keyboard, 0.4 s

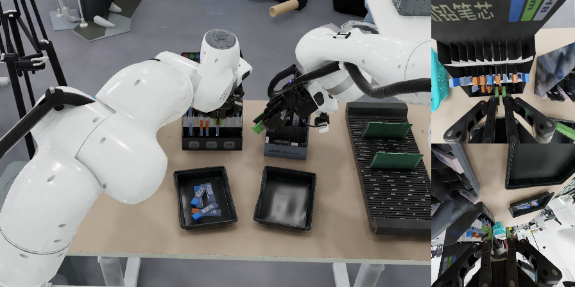R 113 824 973, -67 75 1, -16 -13 -98, 29. L 7 872 1050, 0 94 34, 100 1 -1, 6. Camera 968, 0 68 74, 100 0 0

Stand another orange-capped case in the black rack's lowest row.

L> f7 z14
